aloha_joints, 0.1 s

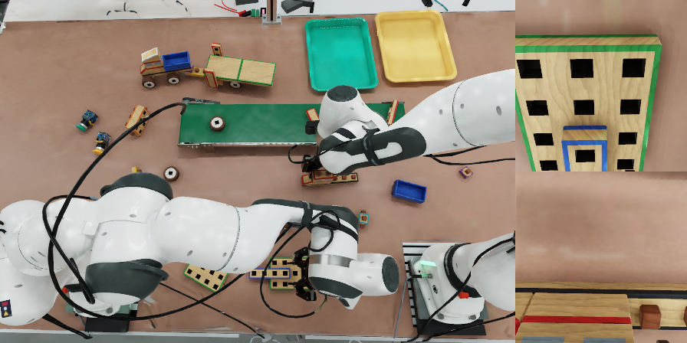R joints 26 17 20 -136 7 140 37, 281 -170 61, -26 -2 -96, 7 -100 0, 86. L joints -77 49 -20 -78 13 94 -10, -25 -57 72, 0 50 -86, -100 -1 0, 53. Camera -22 4 1024, 31 4 -95, 1 -100 -4
[-1.345, 0.855, -0.351, -1.364, 0.222, 1.647, -0.174, 0.60, 0.457, 0.291, 0.347, -2.366, 0.115, 2.436, 0.638, 0.97]

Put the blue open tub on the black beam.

[-1.345, 0.855, -0.351, -1.364, 0.222, 1.647, -0.174, 0.60, 0.446, 0.229, 0.357, -2.353, 0.136, 2.367, 0.630, 0.97]
